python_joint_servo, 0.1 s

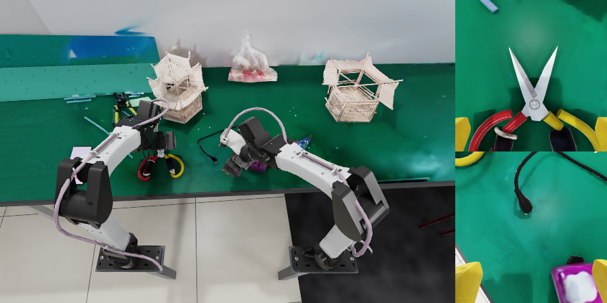R joints 38 97 68 -28 -9 -19, 315 -23 112, 32 47 -82, 86 -51 4, 83. L joints -10 99 68 -39 -6 -16, 382 261 78, 36 5 -93, 12 -99 0, 93. Camera -112 -1 929, 48 0 -88, 0 -100 0
right.servo_j([0.671, 1.685, 1.180, -0.483, -0.162, -0.325])
right.gripper.move(0.083)
left.servo_j([-0.176, 1.724, 1.185, -0.678, -0.101, -0.276])
left.gripper.move(0.093)

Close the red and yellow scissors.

right.servo_j([0.626, 1.606, 1.225, -0.595, -0.221, -0.362])
right.gripper.move(0.089)
left.servo_j([-0.179, 1.728, 1.196, -0.678, -0.103, -0.274])
left.gripper.move(0.094)
